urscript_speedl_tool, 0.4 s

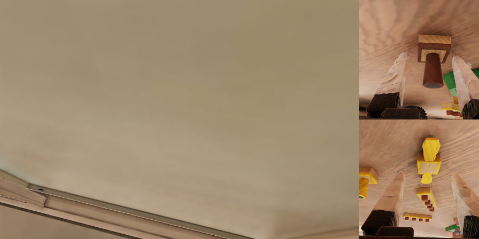R -611 899 640, 22 94 -26, 77 0 64, 50. L 344 928 352, -23 94 25, -74 0 -67, 45. Camera 952, 0 89 46, 100 0 0

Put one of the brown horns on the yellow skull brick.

speedl(in_tool([0.000, 0.000, 0.000, 0.00, 0.00, 0.00]), a=5) # right
rq_move(130) # right
speedl(in_tool([-0.002, -0.001, 0.003, 0.00, -0.02, 0.01]), a=5) # left
rq_move(255) # left
